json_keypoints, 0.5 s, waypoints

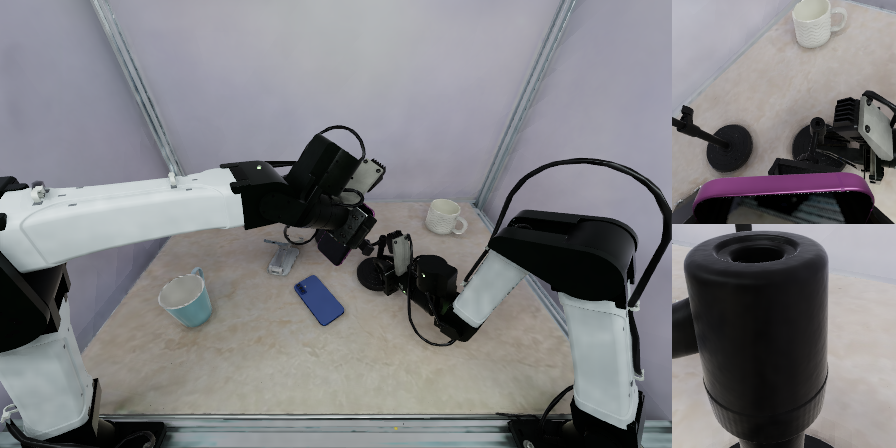R 376 -116 68, 84 51 -20, 52 -86 0, 16. L 324 -35 256, 65 -46 -61, -69 -69 -21, 71. Camera -84 1 575, 77 0 -64, 0 -100 0
{"right": {"points": [275.1, -176.4, 92.4, 366.4, -100.3, 68.3, 384.9, -130.9, 68.4]}, "left": {"points": [246.6, 20.6, 329.0, 292.9, -66.3, 246.5, 355.9, -3.3, 266.1]}}

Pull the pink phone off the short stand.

{"right": {"points": [273.6, -177.6, 85.1, 355.3, -87.4, 55.3, 392.1, -149.4, 55.7]}, "left": {"points": [256.0, 84.2, 337.9, 289.8, -26.3, 296.8, 334.1, -2.7, 300.5]}}
